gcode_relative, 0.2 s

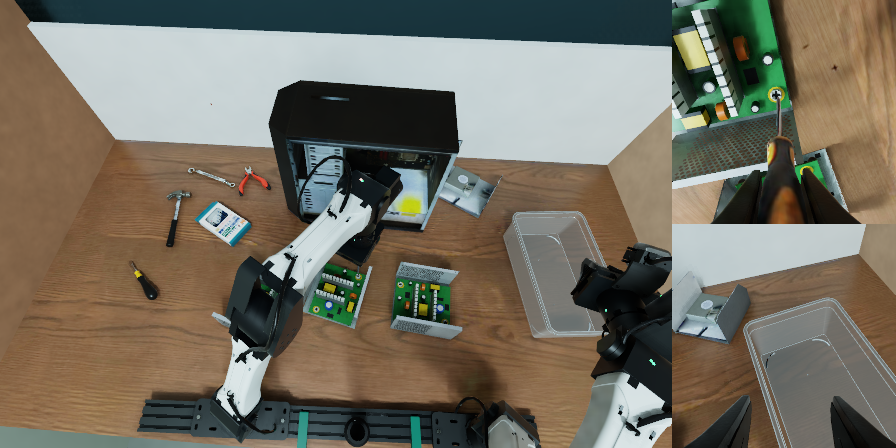R 274 -408 286, 85 -23 -47, -28 -96 -5, 39. L 341 19 151, 1 -2 -100, 89 -46 2, 19. Camera 6 48 870, 50 3 -87, 6 -100 0

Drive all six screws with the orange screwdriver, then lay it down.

T1 G91 G1 X0.0 Y0.0 Z0.0 A0.0 B0.0 C0.0 S39.3
T2 G91 G1 X-0.4 Y0.1 Z0.3 A0.0 B0.0 C0.0 S0.0
